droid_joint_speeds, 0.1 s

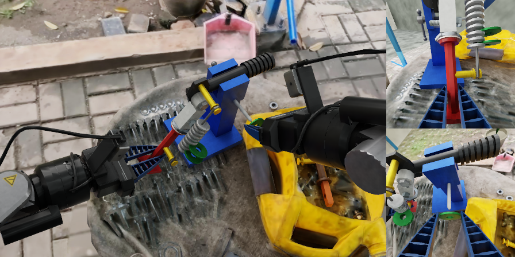R joints -42 -55 12 -106 -70 72 -75, 504 -156 161, 51 49 -70, 46 -85 -25, 37. L joints -31 43 -37 -87 -50 -26 -3, 483 27 64, 50 -85 -19, -86 -51 0, 16. Camera 94 1 849, 50 -5 -87, 3 -100 7

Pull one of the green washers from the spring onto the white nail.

[0.00, 0.02, 0.00, 0.01, -0.01, -0.01, -0.02, 0.76, 0.00, 0.00, 0.00, 0.00, 0.00, 0.00, 0.00, 1.00]
